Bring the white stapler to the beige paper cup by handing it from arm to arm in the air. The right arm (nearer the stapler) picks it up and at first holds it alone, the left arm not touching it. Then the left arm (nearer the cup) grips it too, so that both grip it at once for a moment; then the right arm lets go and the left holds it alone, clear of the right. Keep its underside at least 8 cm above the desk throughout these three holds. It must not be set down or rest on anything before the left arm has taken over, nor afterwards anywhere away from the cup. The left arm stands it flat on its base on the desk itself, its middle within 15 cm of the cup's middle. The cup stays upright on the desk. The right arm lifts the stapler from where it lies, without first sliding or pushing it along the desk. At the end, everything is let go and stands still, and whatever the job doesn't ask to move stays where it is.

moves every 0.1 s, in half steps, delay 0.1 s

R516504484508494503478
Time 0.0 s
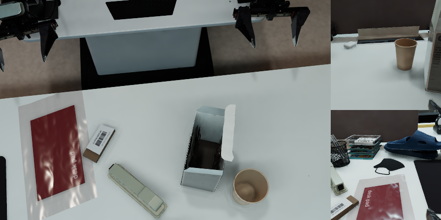C568 R422695358523504403403506477088 L561696370503504400400503497088

R532508467513488505478
R547500453515480508487
R554490447513478507500
R545488457510482505500
R545492457511482507500
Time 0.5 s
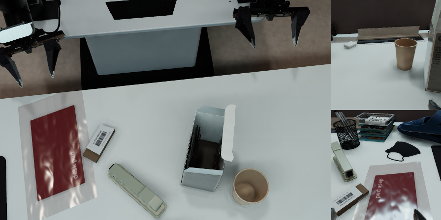C568 R432699348535523409406506466067 L561696370503504400400503497088

R550498451515480510500
R545500457513480509500
R547502457513480511500
R552506451517478514500
R544506461515480512500
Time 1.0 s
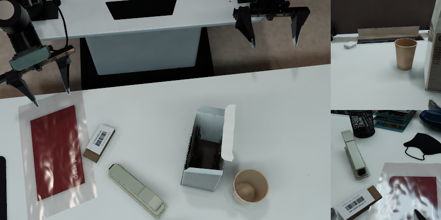C568 R442700336545538419412504453067 L561696370503504400400503497088

R544510463515480512500
R551512455519478514500
R544510461517480514500
R544512463517480514500
R549514459518478516500
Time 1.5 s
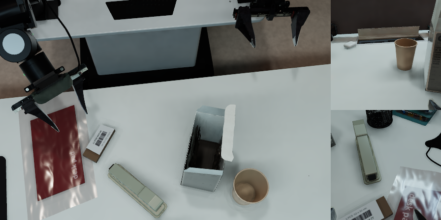C568 R452702326551553432419503441067 L561696370503504400400503497088

R544510465515480514500
R539512472513480513500
R537510472513482513500
R535508476513484513500
R528508483511486511500
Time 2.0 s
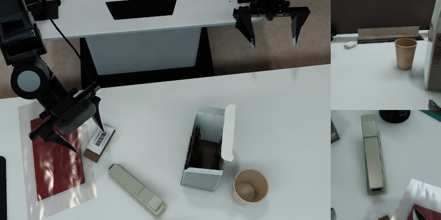C568 R461705316553565445428501431067 L561696370503504400400503497088

R519506492507490507500
R515504494506492505500
R517502494506492505500
R517502494504492504500
R515502496504492504500
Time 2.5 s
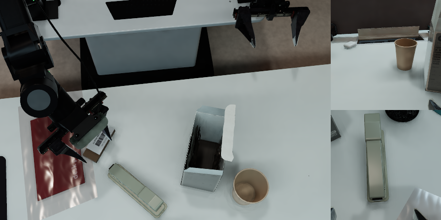C568 R465706313552570451431501427067 L561696370503504400400503497088

R515500494504492504500
R515500494506492505500
R514500498506492503500
R508500501504494502500
R506500505
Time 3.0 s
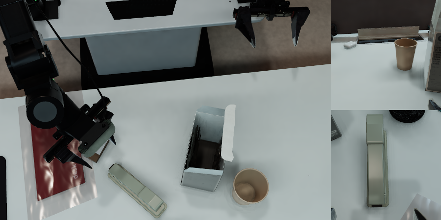C568 R467707310552573455434501425067 L561696370503504400400503497088

R506498505
R506498505
R504498504
R504498504
R504496502
R502496502
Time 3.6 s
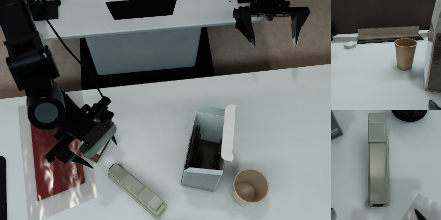C568 R467707311552573456435501424067 L561696370503504400400503497088

hold
hold
hold
R511524491
R520550480
R529568475
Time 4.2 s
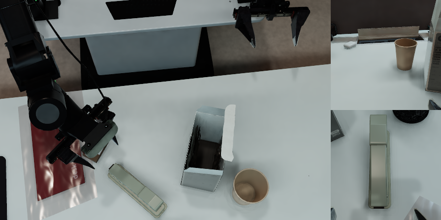C568 R469710310553573457436501423067 L561696370503504400400503497088

R529570475
R523552474
R518544478
R514538479
R512532481
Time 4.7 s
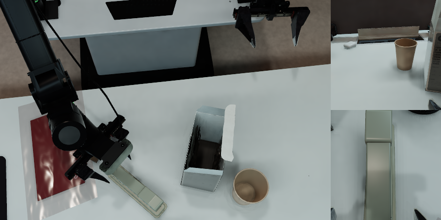C568 R474724306553574458436501423067 L561696370503504400400503497088

R510522485
R507516487
R507514489
R505516488
R505514490
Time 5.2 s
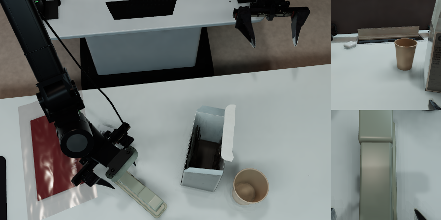C568 R476729304553573457436501423067 L561696370503504400400503497088

R505512490
R505512490
R505514490
R503510492498502500460
R501504494498502500460
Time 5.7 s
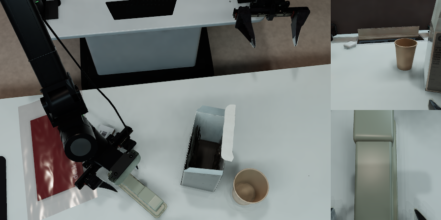C568 R477732303553573457436501423053 L561696370503504400400503497088

R501500494498502500460
R500500496500502500466
R500500496500502500476
R500502498500502500476
R500502498500502500476
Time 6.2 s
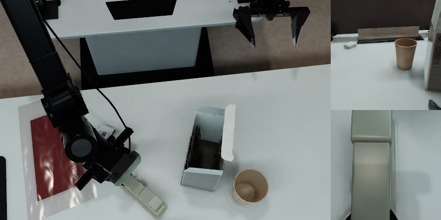C568 R477731303553573457436501423025 L561696370503504400400503497088

hold
hold
hold
hold
R496476502500498500490 L492496499504508500478
R492452503500496500490 L484490496508516501478
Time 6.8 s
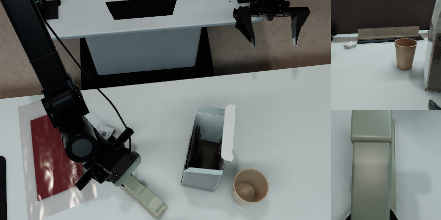C568 R477731303553573457436501424025 L561697370503505400400503497079

R481430512500488500490 L478484496510524499487
R476412516496480498490 L474482495512528499500
R482412516495478493490 L474484495510526499500
R483422530495472493490 L472484497510528497500
R481428546496466496490 L472482497512530497500
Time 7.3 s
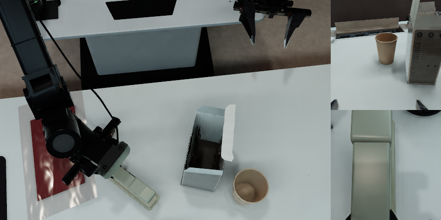C568 R471719306555575463443502418025 L556694369484514402401501516066

R483434544496468496490 L476484497510526497500
R490438551495466493490 L474484497511528495500
R497440562495464493490 L472484497513530493500
R502450557497468494490 L476484497511526495500
R509456561499468494490 L476488499511526495500
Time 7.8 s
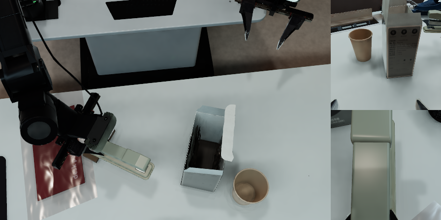C568 R468708317562574476462502407025 L551690368465524410407501537066

R513460570499466494490 L474486499511528493500
R517458566497468492490 L476486499509526495500
R531460570497466490490 L476486499509526495500
R536466574499466492490 L474486499511528493500
R536468572501468492490 L476486501509526493500
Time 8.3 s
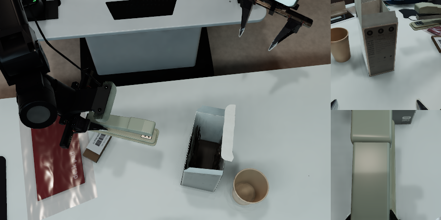C568 R471703330565575489482501402025 L546686367449534421416500554066

R545470569501468490490 L475488503509526493500
R553474568501468492490 L474488501509528493500
R555474566501468492490 L474486501509528493500
R562474561501468490490 L474486503509528493500
R567478553499468490490 L473484505509530491500
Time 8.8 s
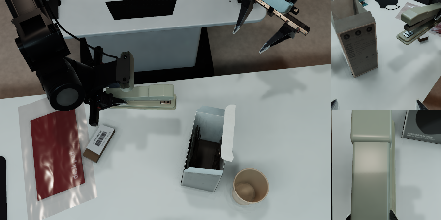C568 R481701343566575504504502400025 L541684366437543435428500569066

R567484551501470490490 L473486505507528493500
R570488546503470490490 L473486505507528493500
R567488535503472490490 L473486505507526493500
R561490529503472490490 L477486506507524493500
R544488525505478492490 L483492506507518495500
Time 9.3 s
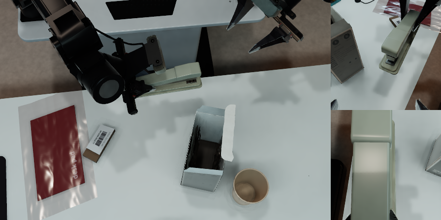C568 R497702351564575517525501403025 L536680365429551452444500583066

R536488520505482492490 L485492506505518494500
R534488518505484492490 L485492506505518494500
R532488518505486490490 L485492504505516494500
R526486517505486490490 L487494505505514494500
R522484516505488490490 L489494505504512496500
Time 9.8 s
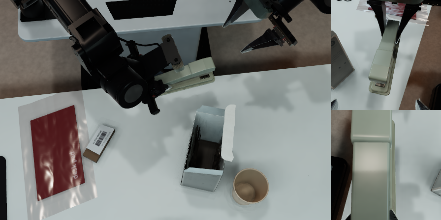C568 R502703351562575522532502405025 L534679365427556461453500588066

R518484516505490490490 L491494507504510496500
R514484516505492490490 L489494507504512496500
R508482515505494490490 L487492505505514494500
R507482513505494492490 L485492504505516494500
R507482513505494492490 L491494507502510496500
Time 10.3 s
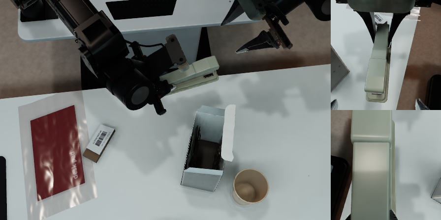C568 R504703352562575523534502406025 L532677364426560470462500592066

R507482513505494490490 L495496510
R507486513505496492490 L497498508
R503490506 L497496506
R500494504 L497496506
R500496502 L497496506
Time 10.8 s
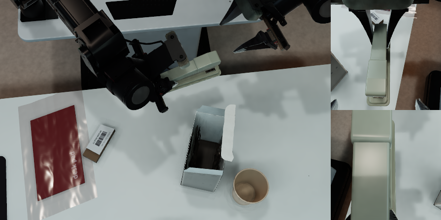C568 R505702353564572527536503407025 L531677364426560471463500593066

R500496502 L497496506
L498496504
hold
hold
hold
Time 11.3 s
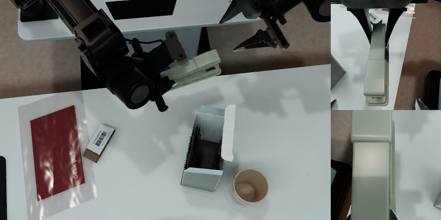C568 R505701353564572527536503407025 L531677365426561471464499593066

hold
L487520493502502502500
L472538483
L462554476502504502500
L465554472
L476544477
L482536482
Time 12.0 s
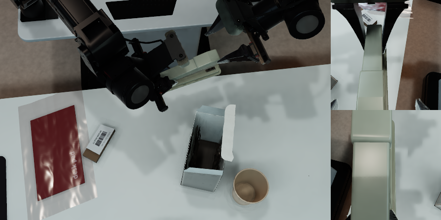C568 R505701353564572527536503407025 L523687362424559475468498595066

L484532484
L485530486
L489522489
L491520489
L493520491
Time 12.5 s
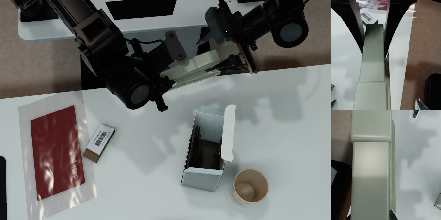C568 R505701353564572527536503407025 L519692360424559475467498594066

L493520491
L495518491
L497516492
L497516494
L497516494
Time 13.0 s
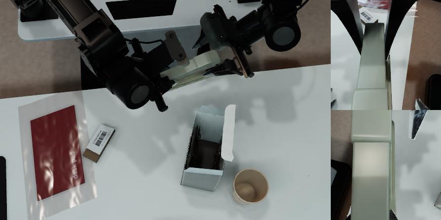C568 R505701353564572527536503407025 L518695360424559475467498594066

L499512494502498498460
L501508494502498498460
L503506494500498498460
L502504496500498498467
R500500496 L500502498500500500473
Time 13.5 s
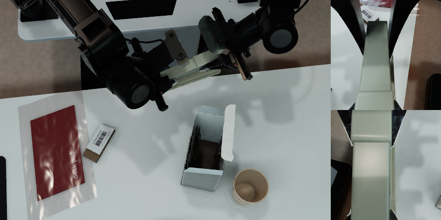C568 R505701354564572527537503407025 L517696359424560475467498594028

L500502498500500500473
L500502498500500500473
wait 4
R500500498500500500540
R500500498500500500540
R500502500500500502535
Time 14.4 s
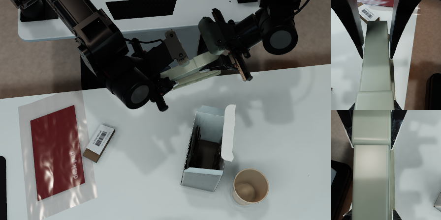C568 R506699353566570527537501407050 L518697359425562475466497594028

R494512503501500506515 L496490500
R492512503501500506500 L496490500
R494510501 L496490500
R496508500 L496492500
R498506500 L498494500
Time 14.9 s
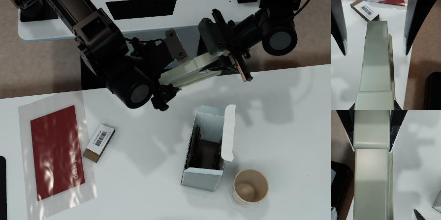C568 R505700353565571527536502407065 L517697359425561475467497594028

R479502492 L498496500
R462496484
R442488478 L521498512500492500490
R430482476 L542498525500486500490
R447478484 L540500522502486498490
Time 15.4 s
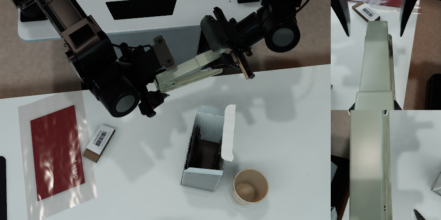C568 R495700349563573526535503406065 L521696361425560470462499593028

R455480489 L546502521504484498490
R455480487 L562502523502480500490
R447480484 L572500524502476500490
R455480485 L571500516502478500490
R463484490 L572500508502476500490
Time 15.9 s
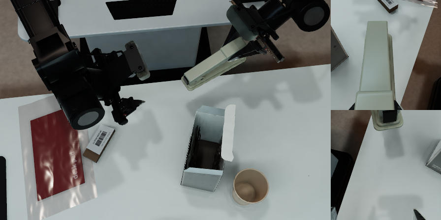C568 R483697344563573526535503406065 L536695364432560458447499585028

R471486493 L574500502502476500490
R480494496 L573500492502476500490
R494496501 L570498481502474500490
R502496504 L567498473502474500490
R504496504 L564500463502474500490
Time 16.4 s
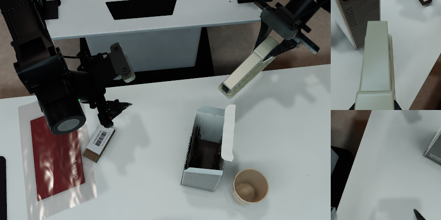C568 R479696343564573526536502407065 L553694361443560444430499571028

R504496504 L563502453502472500490
R504496502 L564504449500472498490
L561508442500470498490
L555510436502468498490
L551512433502468496490
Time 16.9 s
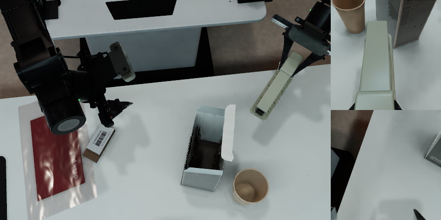C568 R480695343564572527537502407065 L566696348456560433415497553028

L544514428500468496490
L538520424500468496490
L537520419500466496490
L531526421500466496490
L524530422498466496490
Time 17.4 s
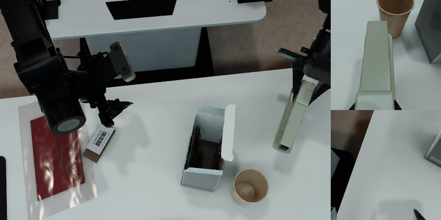C568 R480695343564571527537502407065 L571701333469561427407497536028

L520534424499468494490
L515542433497470494490
L512544445497474494490
L511540455497478494490
L512532463497482494490
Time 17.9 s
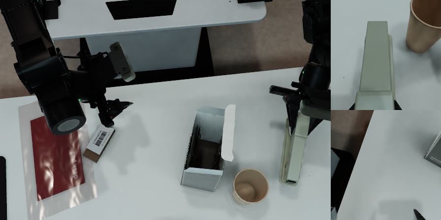C568 R480695343564571527537502407065 L571713320482563424402497520028

L513516475497486494490
L514514483497488494490
L513516487497490494490
L513520489497490494490
L513518489497490494490
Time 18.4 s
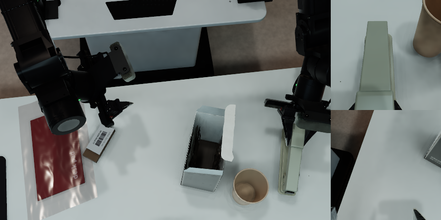C568 R480695343564571527537502407065 L570718318485563424402497517028

L513512487497492494490
L515512490497492494490
L515512490497492494490
L513510491497492494490
L513504491497492494490
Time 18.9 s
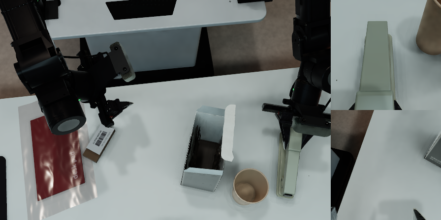C568 R480695343564571527537502407065 L570721318485562423401497517028

L515500492497492494490
L515498492497492494490
L515498494499492494490
L515498494499492494490
L515498494499492494490
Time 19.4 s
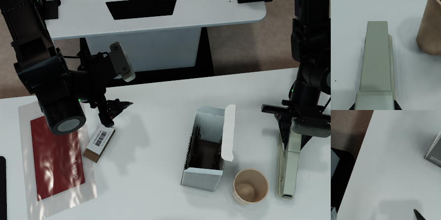C568 R480695343564571527537502407065 L570721317486562423401498516028

L513498495498494496490
L506496497
L504496496
L502498498
hold
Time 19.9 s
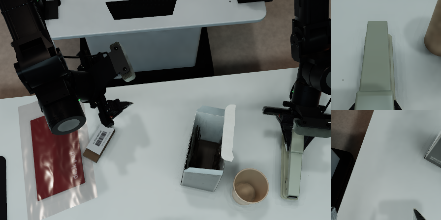C568 R480695343564571527537502407065 L572721317489562422401500513028

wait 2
L500514500
L500528500
L500530502
L500526504
L500510500
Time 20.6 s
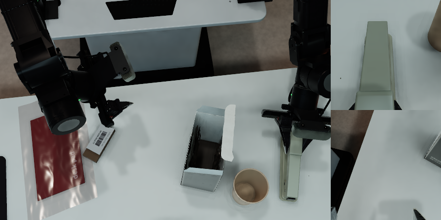C568 R480695343564571527537502407065 L572725316490562422401500513028

L500506502
L498506504502500500539
L498506504502500500539
L499508506504500500533
L499514510506500501513
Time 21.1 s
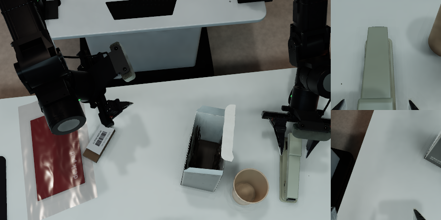C568 R480695343564571527537502407065 L572724315490560420401501513064

L499514510506500501500
L499510508
L499510506
L502506504
L502480516
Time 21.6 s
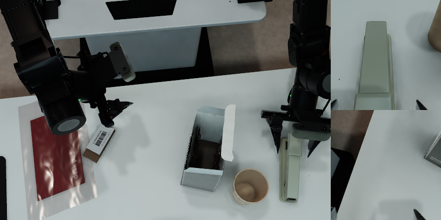C568 R480695343564571527537502407065 L572725317490562422401500513065

L505458529
L506426541
L505412549
L503422549
L501438542
